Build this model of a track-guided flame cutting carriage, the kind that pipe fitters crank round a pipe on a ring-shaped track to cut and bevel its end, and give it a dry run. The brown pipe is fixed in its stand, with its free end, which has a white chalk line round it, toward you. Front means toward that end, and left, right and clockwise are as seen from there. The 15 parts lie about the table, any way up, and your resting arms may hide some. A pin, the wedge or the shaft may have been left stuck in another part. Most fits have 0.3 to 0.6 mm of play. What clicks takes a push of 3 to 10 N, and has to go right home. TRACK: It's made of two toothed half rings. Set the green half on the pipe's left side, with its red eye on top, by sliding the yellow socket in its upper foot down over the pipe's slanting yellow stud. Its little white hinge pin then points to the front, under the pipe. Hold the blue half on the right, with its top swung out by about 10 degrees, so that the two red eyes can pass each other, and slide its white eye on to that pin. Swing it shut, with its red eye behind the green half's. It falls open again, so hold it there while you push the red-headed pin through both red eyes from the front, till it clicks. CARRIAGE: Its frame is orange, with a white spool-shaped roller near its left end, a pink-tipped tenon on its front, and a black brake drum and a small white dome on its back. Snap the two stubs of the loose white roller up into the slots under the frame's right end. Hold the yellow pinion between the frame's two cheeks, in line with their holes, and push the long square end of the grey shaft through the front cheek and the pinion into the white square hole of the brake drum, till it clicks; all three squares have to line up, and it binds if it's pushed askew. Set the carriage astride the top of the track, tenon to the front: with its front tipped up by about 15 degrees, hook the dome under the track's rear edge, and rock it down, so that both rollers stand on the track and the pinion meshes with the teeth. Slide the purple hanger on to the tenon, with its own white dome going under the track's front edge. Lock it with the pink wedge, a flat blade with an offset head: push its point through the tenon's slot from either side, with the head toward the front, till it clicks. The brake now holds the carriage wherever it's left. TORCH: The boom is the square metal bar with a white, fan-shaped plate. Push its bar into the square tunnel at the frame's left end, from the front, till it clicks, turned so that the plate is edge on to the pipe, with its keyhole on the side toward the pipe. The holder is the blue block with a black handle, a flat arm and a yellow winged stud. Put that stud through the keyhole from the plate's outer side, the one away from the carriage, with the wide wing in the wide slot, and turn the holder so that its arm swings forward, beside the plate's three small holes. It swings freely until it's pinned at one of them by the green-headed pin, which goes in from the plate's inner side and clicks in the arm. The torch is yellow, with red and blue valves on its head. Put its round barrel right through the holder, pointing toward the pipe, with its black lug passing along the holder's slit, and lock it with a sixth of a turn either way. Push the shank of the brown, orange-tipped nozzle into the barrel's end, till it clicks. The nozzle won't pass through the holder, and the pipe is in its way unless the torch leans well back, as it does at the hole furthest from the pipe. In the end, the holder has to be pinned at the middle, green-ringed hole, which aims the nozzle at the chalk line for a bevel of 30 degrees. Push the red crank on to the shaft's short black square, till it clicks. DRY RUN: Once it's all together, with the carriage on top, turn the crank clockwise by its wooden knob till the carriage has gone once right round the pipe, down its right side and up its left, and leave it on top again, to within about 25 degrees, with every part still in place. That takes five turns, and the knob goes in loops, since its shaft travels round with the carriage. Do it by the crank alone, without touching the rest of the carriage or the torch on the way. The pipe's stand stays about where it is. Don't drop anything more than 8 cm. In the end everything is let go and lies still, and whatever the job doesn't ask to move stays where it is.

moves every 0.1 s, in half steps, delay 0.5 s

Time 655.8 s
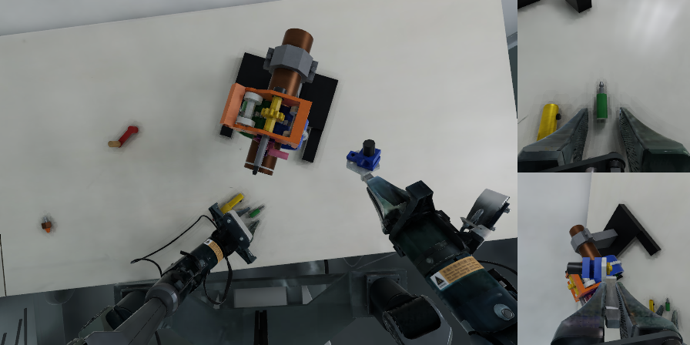C588 R544606247470567568528574439012 L493677225557571542559501419038

L500498503500498500490
L500500500500498500490
hold
hold
hold
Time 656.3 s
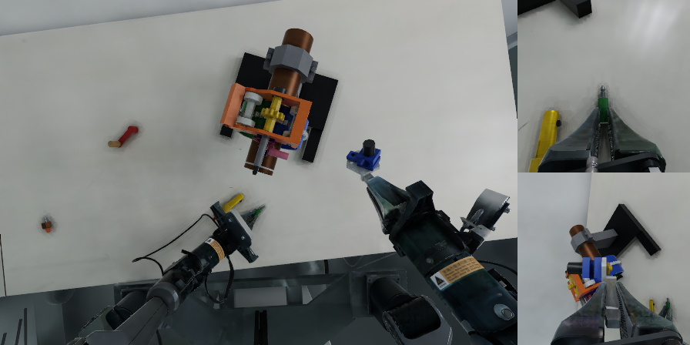C588 R544606247470567568528574439012 L495676227558569543558501419011

hold
R525490514506508497490 L499490499
R551480528508516494490 L499480499
R569470538511522494490 L499472499
R557472534511518494490 L499478499
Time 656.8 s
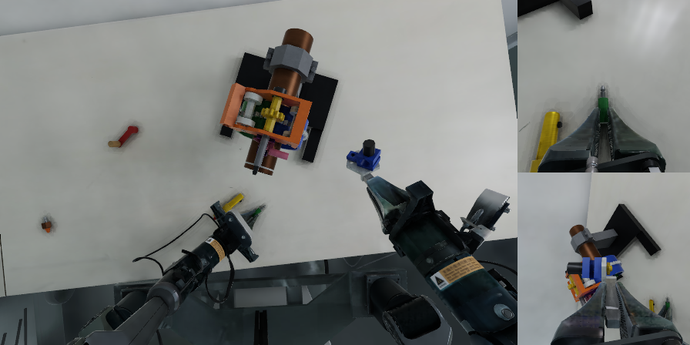C588 R544606247470567568528574439012 L495676227558569543559501419011

R559470531513518493490 L500478500500502500490
R568468531514520492490 L500474500
R581462535516524490490 L501470501501504501490
R561468527513518493490 L501476501
R564466521511518492490 L504480507507508501490
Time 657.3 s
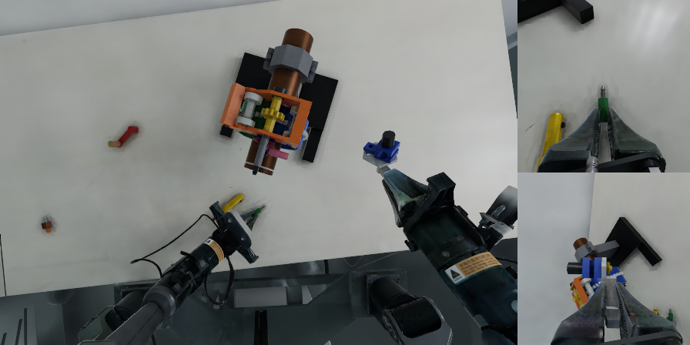C588 R551604251477566571524575439012 L495673227558569544559502419011

R572466521513520490490 L504482513514514503490
R585462523513522487490 L504480518521520504490
R565470517511516489490 L504482516517518503490
R566468513511516489490 L507478516518518501490
R575466510511520486490 L508474517521520501490
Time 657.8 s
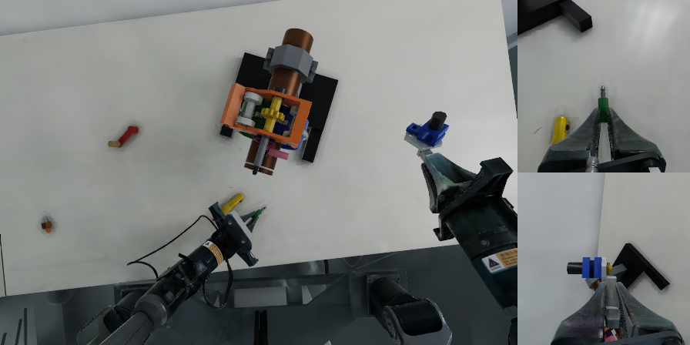C588 R563600256490562578519578440012 L495669227558569543557503418011

R586462510513522484490 L508472520525522503490
R566468507510518487490 L508476517520518500490
R568468503509516486490 L507476516520518500490
R576466500510520484490 L507474516523520500490
R588462497510522482490 L507474516525522503490
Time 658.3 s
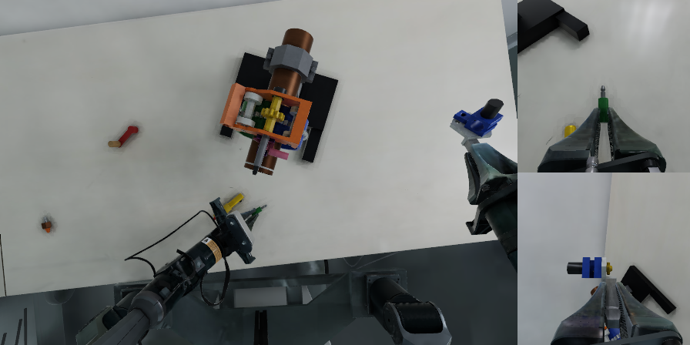C588 R577596259503558581516580442012 L495667229560567543548512413011

R566466499509516486490 L507476513521518501490
R566466496507516484490 L507476513521518501490
R575464490507518482490 L506474514521518501490
R585462486507522479490 L506472517524520501490
R565468489506516483490 L504478513518516501490
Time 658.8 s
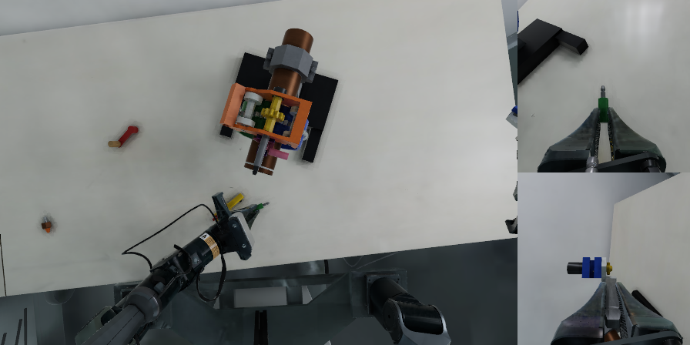C588 R592591259519553582515581444012 L496664232564563543536525410011

R565466486504516482490 L504478513521518501490
R572464479504518479490 L504476513523518503490
R583460473504520476490 L504474513525522503490
R565466480503516480490 L504478510520516503490
R562466477501516479490 L504478510520516503490
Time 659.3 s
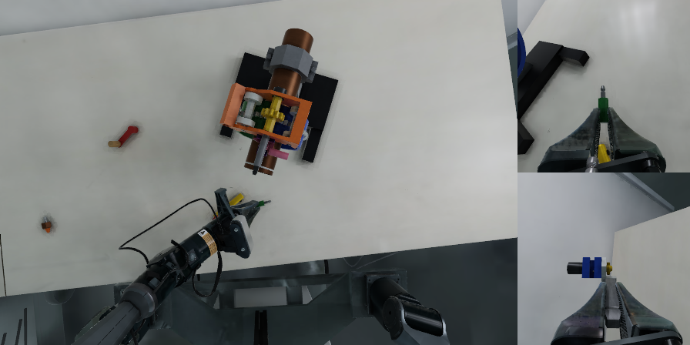C588 R607586257535548580515582444012 L497661235568560543523538411011

R569464470500518477490 L501476510523518503490
R579460463500520475490 L501474513525520503490
R561466473501514479490 L501478510520516503490
R558466470499514479490 L500478508520516503490
R564464465496516476490 L500478508523518503490
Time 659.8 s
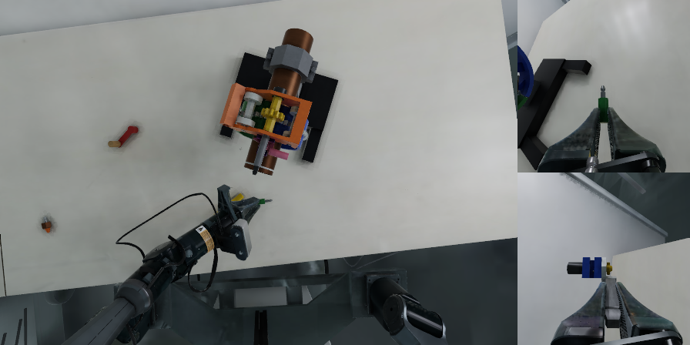C588 R620582253549543576518580443012 L497658237571557542511550414011

R574460455494520472490 L499476510527522504490
R554466466497514477490 L501480507520516503490
R552466465494514475490 L501480507520516503490
R558464459492516472490 L499478507523518503490
R562462452490518470490 L497476508527520504490
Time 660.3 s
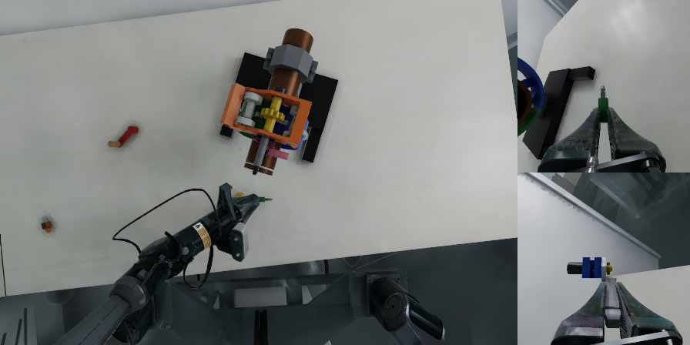C588 R632578248561538570520577440012 L497656239573554541501560420011

R565458446486518469490 L496476507528522506490
R565458444483518466490 L496476507533524507490
R554462452484514470490 L496478507528522506490
R554462452480514469490 L494478506530524507490
R557460446476514465490 L492476506534526509490
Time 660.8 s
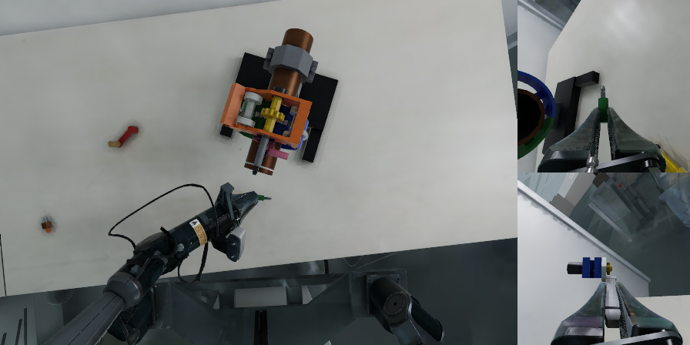C588 R645573239575531559524570433012 L497653241577551539488571431011

R541466459482510473490 L494480503525520506490
R538468462477510472490 L494482503528522506490
R541468459472510469490 L492480503531526509490
R545468458465510465490 L486480503537530511490
R544468462462506465490 L484480501540530511490
